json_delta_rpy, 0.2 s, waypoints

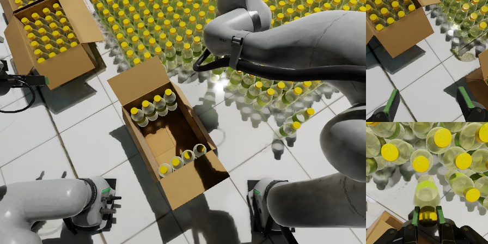R 546 -169 225, 1 -1 -100, -26 -96 1, 30. L 349 446 403, 48 1 -88, 1 -100 0, 91. Camera 59 -45 929, 28 4 -96, 1 -100 -4

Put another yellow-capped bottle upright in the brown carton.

{"right": {"position": {"x": -34.2, "y": 27.7, "z": 62.7}, "rotation": {"roll": 0.3, "pitch": 0.6, "yaw": -4.5}, "grip": 0.00}}
